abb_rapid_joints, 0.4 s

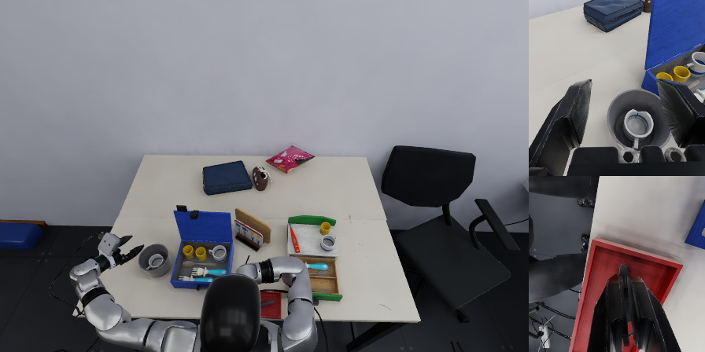R joints -84 -16 71 -17 74 87 0, 153 25 32, -7 17 -98, 97 24 -3, 6. L joints -30 86 -19 57 -69 -3 -77, 305 373 181, 78 -50 -37, -54 -84 0, 57. Camera -116 -47 1008, 66 -2 -75, -1 -100 1
T_ROB_R: MoveAbsJ [-84.0,-16.3,70.5,-17.4,73.7,86.9,0.1], vmax, fine, tool0;
T_ROB_R: g_MoveTo 5.9;
T_ROB_L: MoveAbsJ [-29.9,85.6,-19.4,56.8,-68.7,-2.8,-77.0], vmax, fine, tool0;
T_ROB_L: g_MoveTo 57.5;

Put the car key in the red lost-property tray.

T_ROB_R: MoveAbsJ [-86.7,-17.2,77.7,-15.4,73.1,78.8,0.4], vmax, fine, tool0;
T_ROB_R: g_MoveTo 0.0;
T_ROB_L: g_MoveTo 56.5;
